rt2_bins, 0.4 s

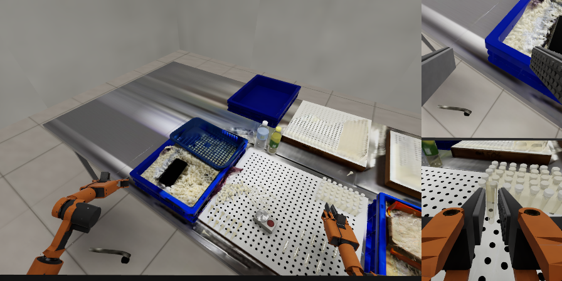R 469 -492 83, 88 -29 -38, -31 -95 -1, 13. L 553 390 159, 75 1 -66, 2 -100 2, 73. Base. Camera 53 4 858, 73 0 -69, 0 -100 0

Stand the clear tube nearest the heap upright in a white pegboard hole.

0 131 113 121 116 96 133 229 128 128 128 128 128 128 0 128 128 128
